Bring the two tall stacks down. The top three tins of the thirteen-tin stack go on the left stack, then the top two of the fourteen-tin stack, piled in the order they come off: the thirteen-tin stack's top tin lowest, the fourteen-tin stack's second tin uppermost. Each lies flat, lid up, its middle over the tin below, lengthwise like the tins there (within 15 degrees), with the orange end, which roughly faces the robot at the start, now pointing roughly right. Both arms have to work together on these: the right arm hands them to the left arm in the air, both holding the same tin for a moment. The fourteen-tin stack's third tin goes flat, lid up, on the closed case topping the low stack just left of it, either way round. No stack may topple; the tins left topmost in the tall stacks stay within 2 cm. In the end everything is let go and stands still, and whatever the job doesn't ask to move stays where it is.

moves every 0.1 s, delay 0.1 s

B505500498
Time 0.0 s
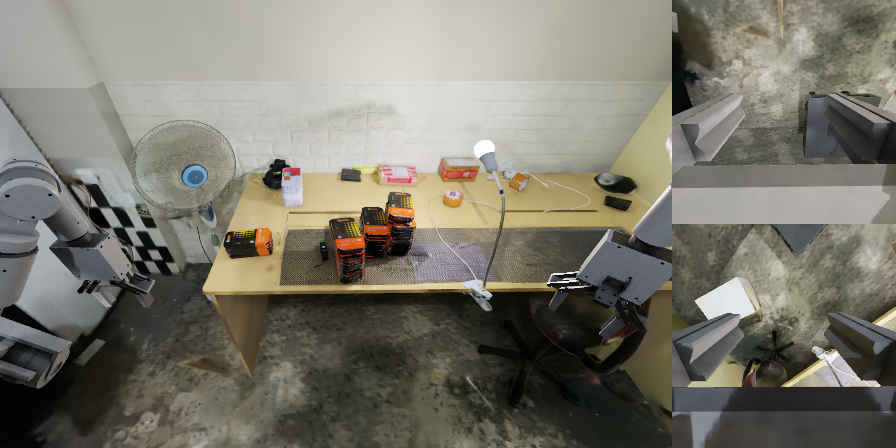C541 R622637331502600498426503568075e674595311 L381650349499600501600501499076e353619310 E500541

B510500499
B515500499
B519501499
B521501500
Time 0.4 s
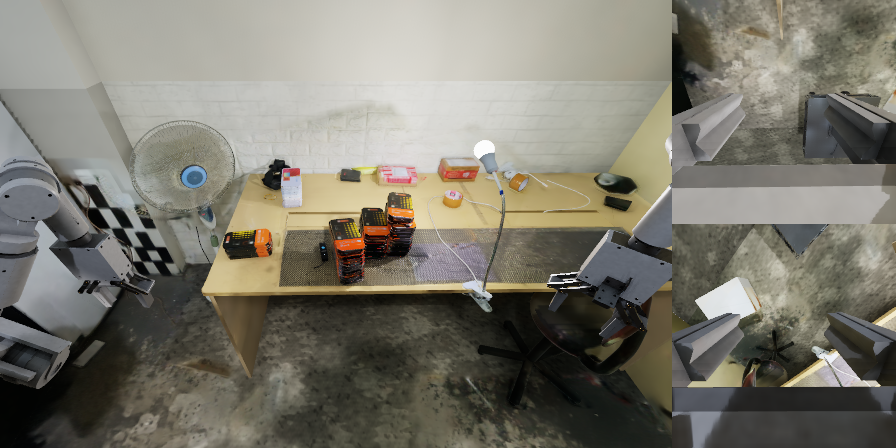C541 R622637333502600498426503568075e674595312 L381650350499600501600501499075e353619311 E500541

B521501500
B521501500
B521501500
B521502500
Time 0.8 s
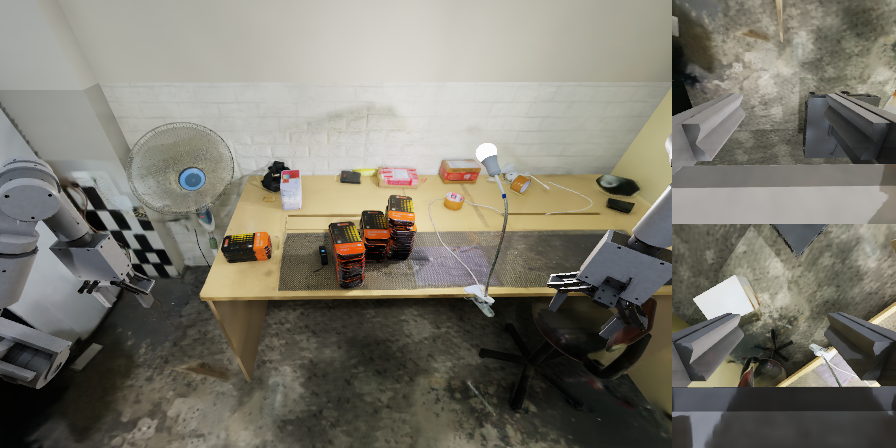C541 R624637332502600498426503568075e675595311 L382650349499600501600501499075e355619310 E500541

B521502500
B521502500
B520502500
B520502500
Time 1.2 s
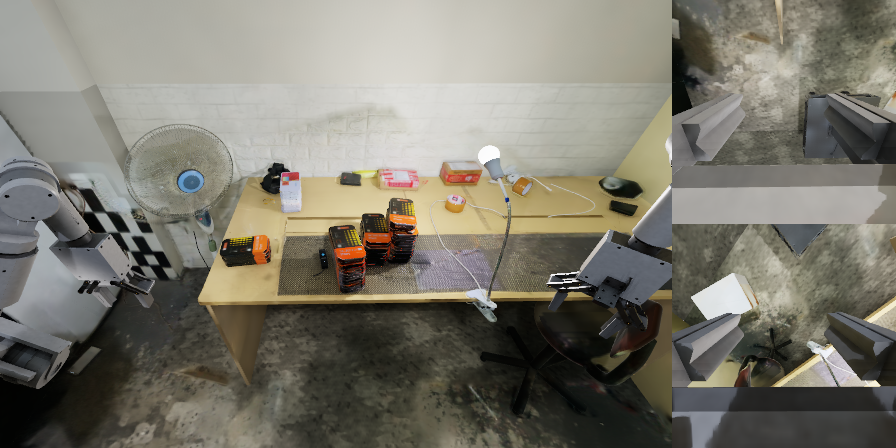C541 R624633333502600498426503568075e675591312 L382646350499600501600501499075e355615311 E500541

B520502500
B521502500
B521502500
B521502500
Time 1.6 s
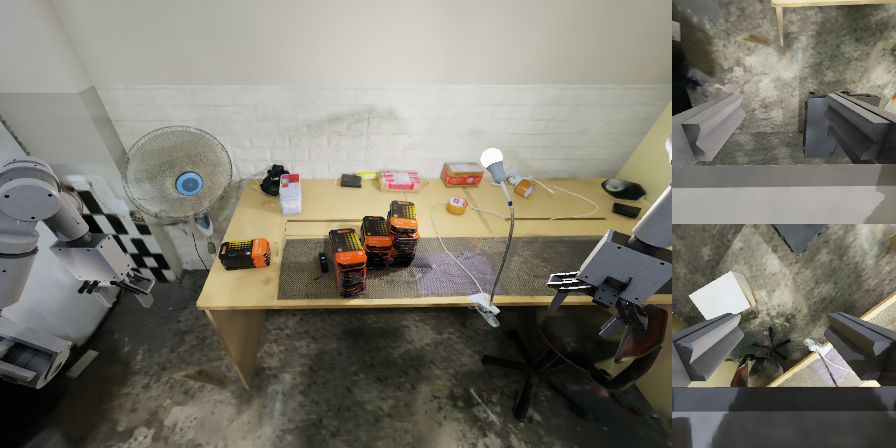C541 R622638331502600498427503568075e673596310 L380651350499600501600501498075e352620312 E500541

B521502500
B521502500
B521502500
B521502500
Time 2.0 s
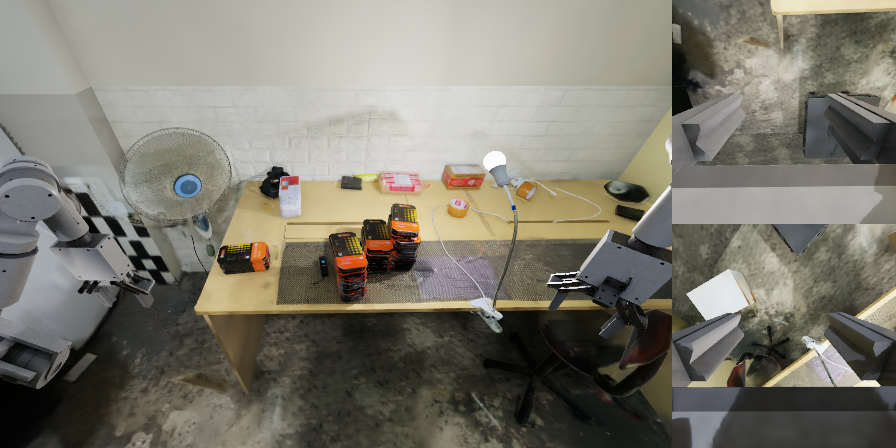C541 R620636331502600498427503568075e671594311 L378649349499600501600501498075e351618311 E500541

B521502500
B520502500
B520502500
B520502500
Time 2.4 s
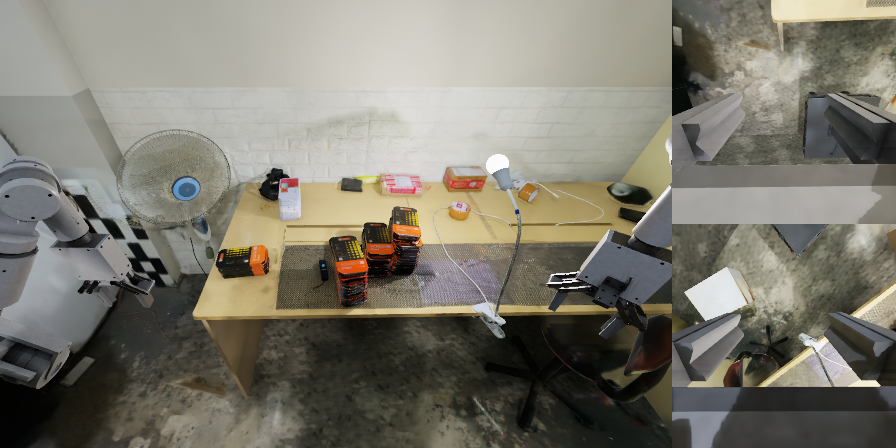C541 R623634333502600498426503567075e674592313 L381648349499600501600501500075e354616310 E500541

B521502500
B521502500
B521502500
B521502500
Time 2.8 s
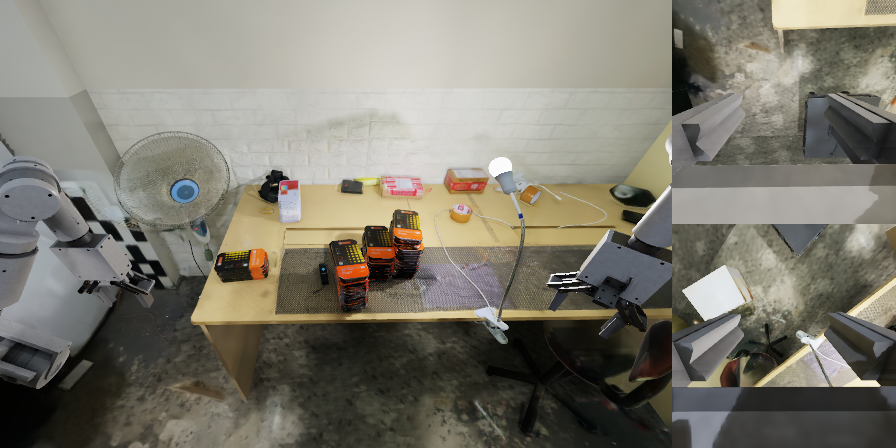C541 R620636331502600498426503568075e671594311 L378649348499600501600501499075e351618309 E500541

B521502500
B521502500
B521502500
B521502500
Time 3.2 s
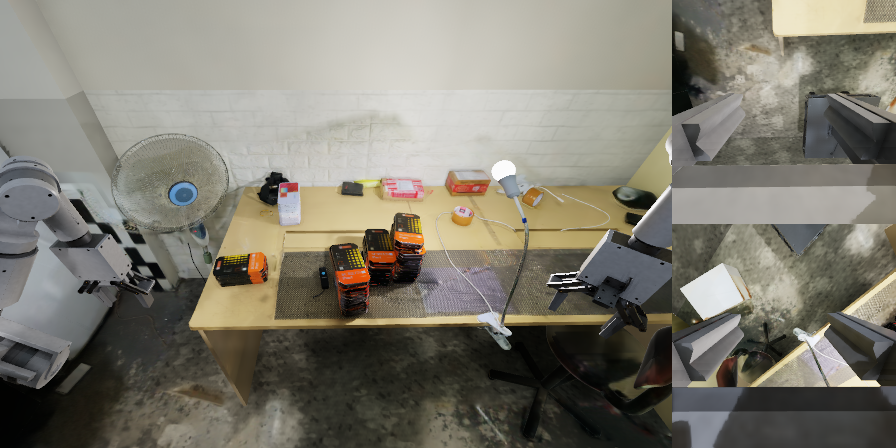C541 R623636333502600498427503568075e674595312 L381650351499600501600501498075e354619312 E500541

B520502500
B520502500
B520502500
B521502500
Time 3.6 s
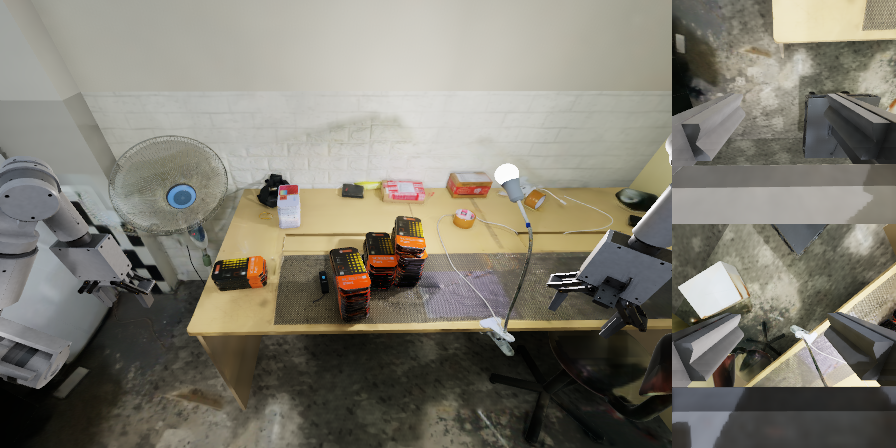C541 R621635330502600498427503568075e672593309 L379648349499600501600501498075e352617311 E500541

B521502500
B521502500
B521502500
B521502500
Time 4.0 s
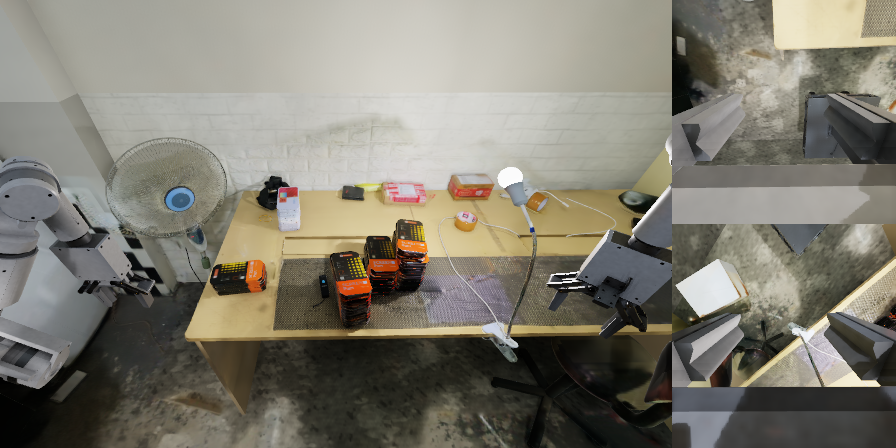C541 R623635330502600498426503567075e674593309 L381648346499600501600501499075e354617307 E500541

B521502500
B521502500
B521502500
B520502500
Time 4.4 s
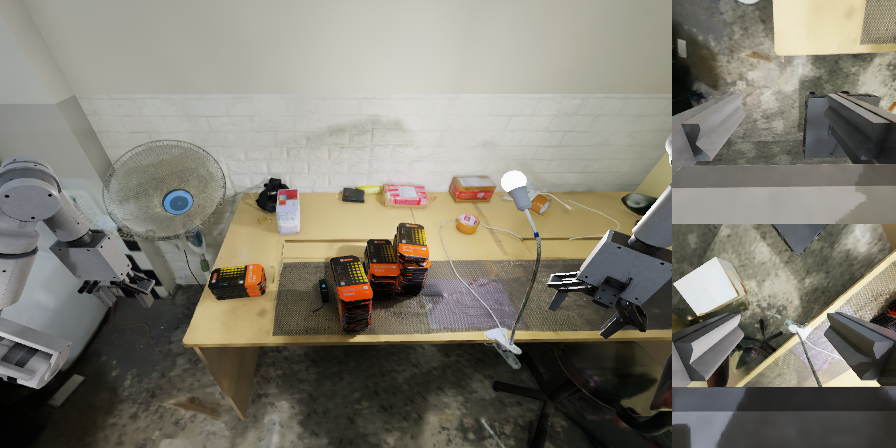C541 R624635334502600498427503568075e675594312 L382649353499600501600501498075e354618315 E500541

B520502500
B520502500
B521502500
B521501500
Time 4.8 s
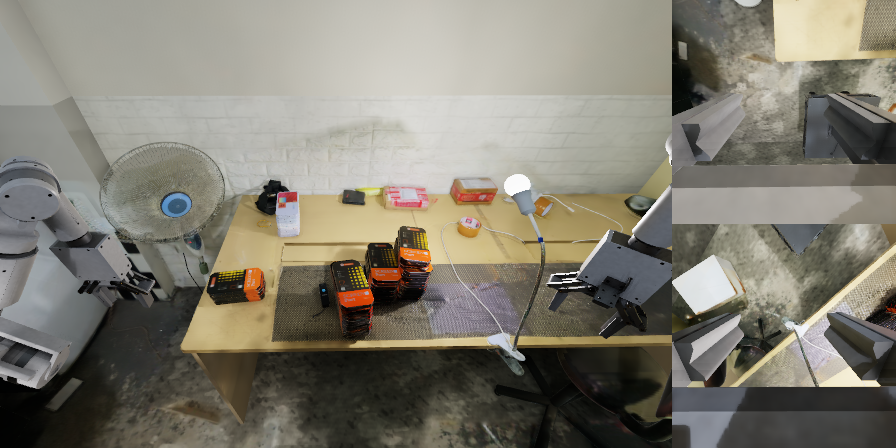C542 R626640331502600498427503569075e677598310 L385653351499600501600501497075e357622313 E500541

B521501500
B521502500
B521502500
B521502500
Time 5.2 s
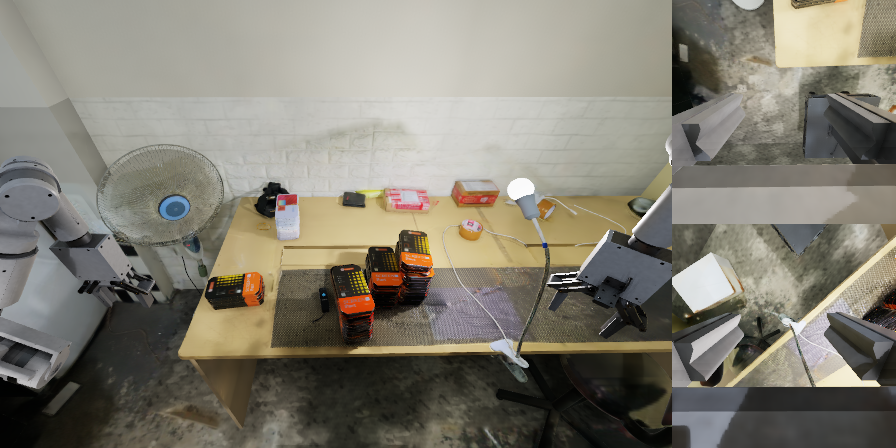C541 R623636330502600498426503568075e674594310 L381649347499600501600501499075e354618308 E500541

B521502500
B521502500
B520502500
B520502500
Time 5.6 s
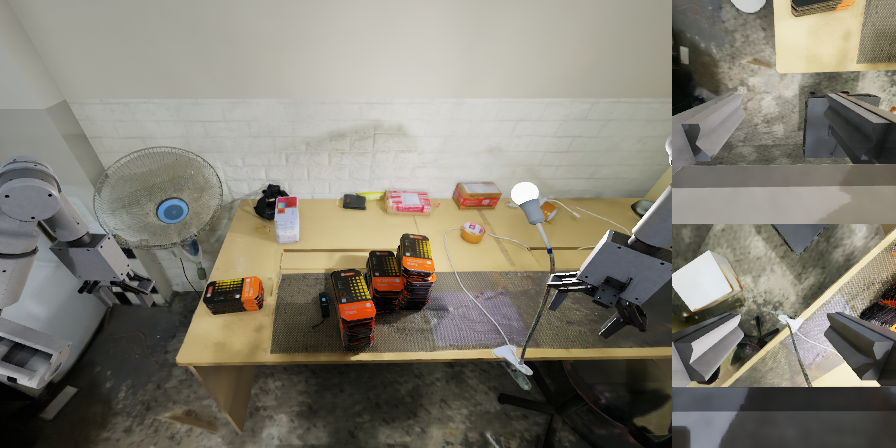C541 R624640332502600498427503569075e675598310 L382653353499600501600501497075e354622314 E500541

B520502500
B521502500
B521502500
B521502500
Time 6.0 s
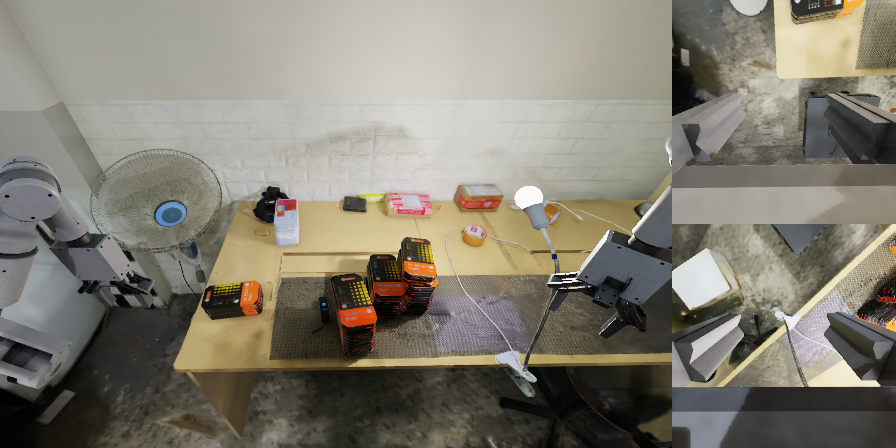C541 R623635330502600498427503568075e674593309 L381648349499600501600501498075e353617310 E500541

B521502500
B521502500
B521502500
B516501500
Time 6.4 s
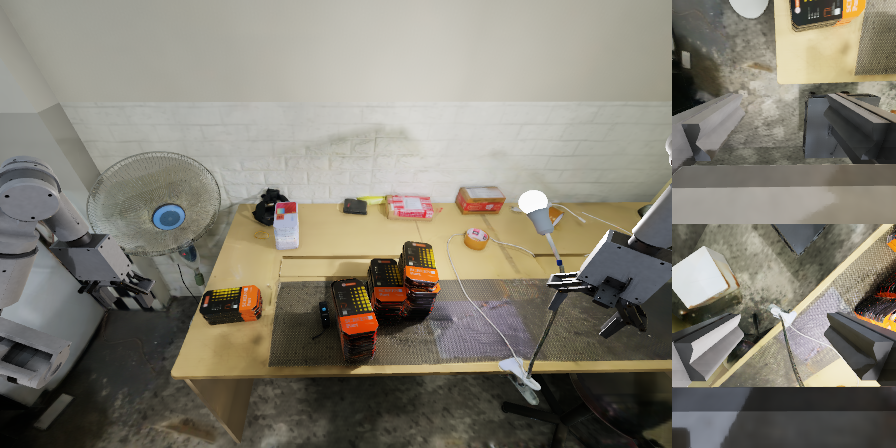C541 R622635328502600498427503568075e673593307 L380648346499600501600501498075e353617307 E500541

B511501500
B506501500
hold
hold
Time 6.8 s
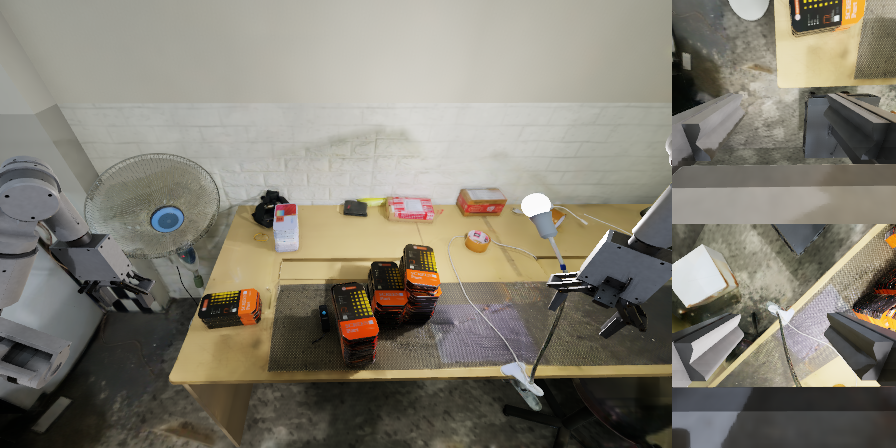C541 R622636331502600498427503568075e673594310 L380649349499600501600501499075e353618310 E500541

hold
R498501499e500500500
R492504497498500503500e501501497
R484509493496500506500e504503493
R477514489495500509500e505505489
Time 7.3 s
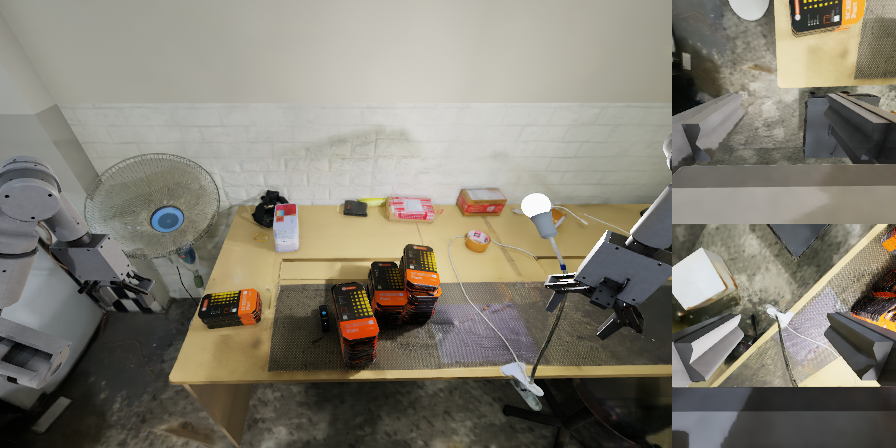C541 R618638329498600496426501568075e674595308 L380649349499600501600501499075e353618310 E500541

R471516485493501511500e507506486
R465517481491502513500e508506484
R459516478490504516500e509506481
R455515477489506517500e510507477
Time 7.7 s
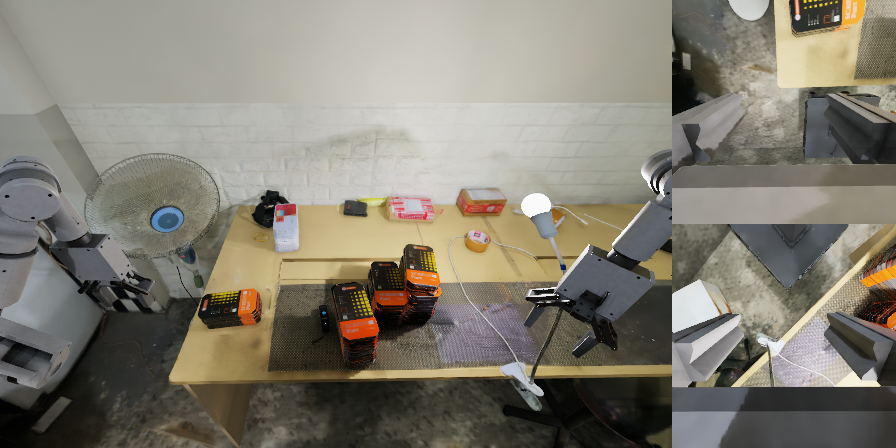C541 R603645322478596484429495570075e677598302 L380649349499600501600501499075e353618310 E500541

R453512477488508518500e511506476
R453508479487511519500e512504474
R455504483486515519500e512503472
R457502489486517518500e512502472
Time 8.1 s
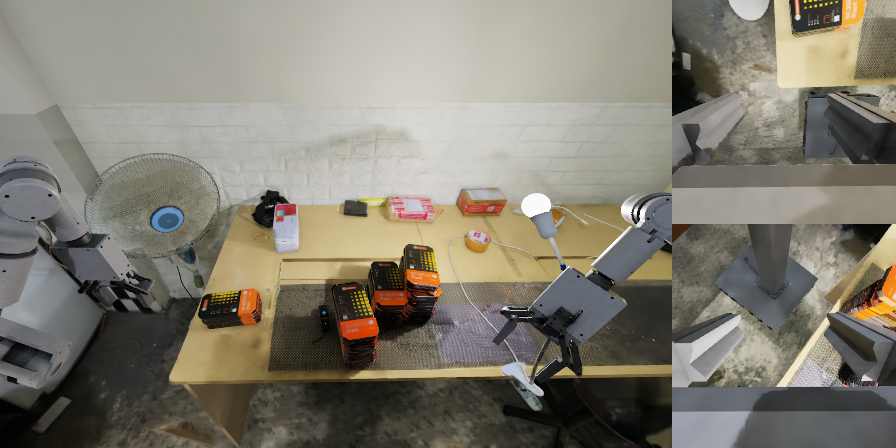C541 R583648314449582474444491582075e682599292 L380649349499600501600501499075e353618310 E500541

R461501497486519517500e511500473
R468501505486522515500e511498473
R476502512486523513500e511497473
R484505518487524511500e510496474
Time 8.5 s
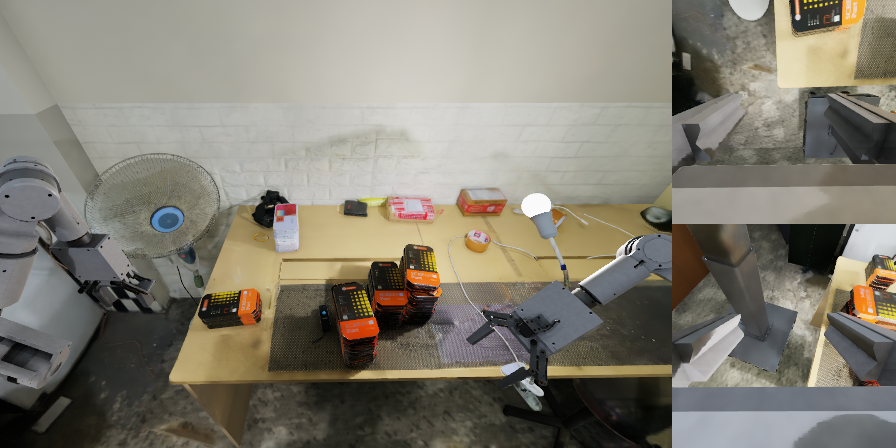C541 R569648316425562479473500596075e686599280 L380649349499600501600501499075e353618310 E500541

R492509523488524509500e510494475
R501513525489524507500e509493477
R507516526490523505500e508493478
R512519524491521503500e506494482
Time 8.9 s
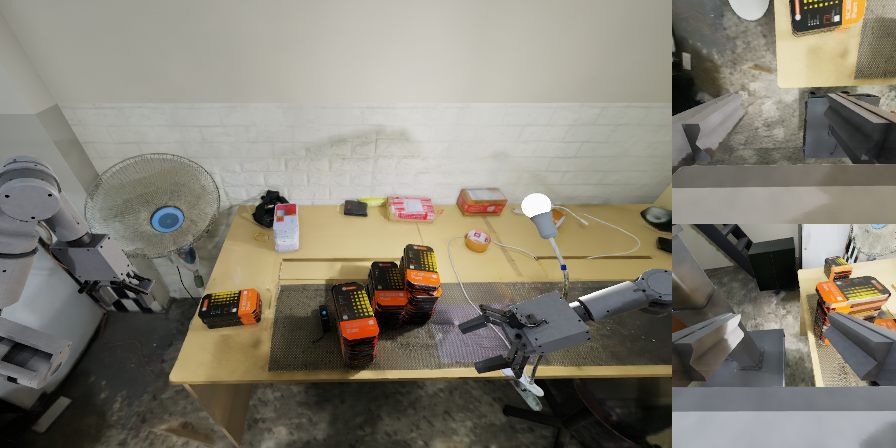C541 R568653327414551499507514599075e690597271 L380649349499600501600501498075e353618310 E500541

R515519520492518502500e505494485
R515516516494514501500e504495488
R512512512496510500500e503496492
R507508506497506500500e502497495
